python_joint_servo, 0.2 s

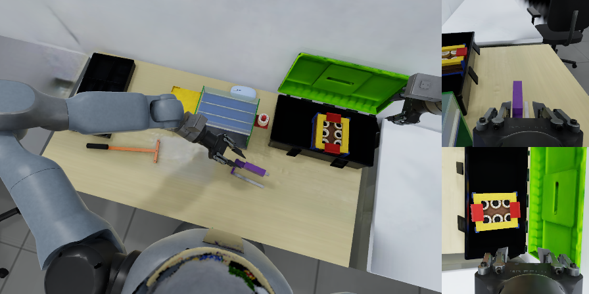R joints -86 -61 31 91 61 1 -42, 557 -373 302, 34 0 -94, 94 0 34, 49. L joints 140 39 -80 -106 -61 -7 37, 347 -3 132, -15 -81 -57, -98 18 -1, 36. Camera 124 8 948, 30 8 -95, 25 -97 0
right.servo_j([-1.498, -1.065, 0.532, 1.585, 1.071, 0.009, -0.732])
right.gripper.move(0.049)
left.servo_j([2.445, 0.674, -1.390, -1.857, -1.069, -0.115, 0.645])
left.gripper.move(0.036)

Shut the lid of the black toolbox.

right.servo_j([-1.576, -1.112, 0.595, 1.488, 1.113, -0.003, -0.764])
right.gripper.move(0.050)
left.servo_j([2.381, 0.584, -1.375, -1.876, -1.059, -0.113, 0.725])
